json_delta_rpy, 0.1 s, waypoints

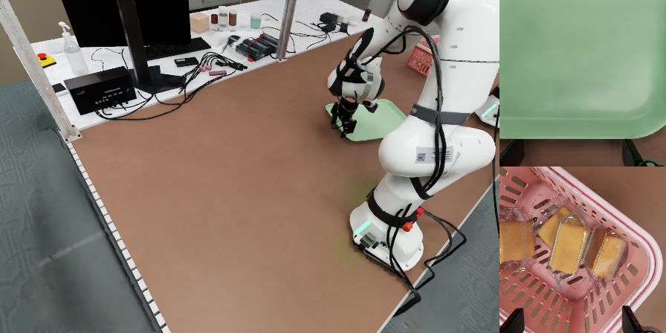R 423 -848 210, -4 6 -100, 46 -88 -7, 88. L 372 223 8, -2 1 -100, -91 41 2, 89. Camera -44 1165 767, 47 -48 -75, -63 -77 10

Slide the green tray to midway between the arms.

{"right": {"position": {"x": 1.0, "y": -0.7, "z": 0.3}, "rotation": {"roll": 0.0, "pitch": -0.4, "yaw": -0.8}}, "left": {"position": {"x": -24.5, "y": -17.8, "z": 4.3}, "rotation": {"roll": -0.4, "pitch": -0.8, "yaw": 5.8}}}
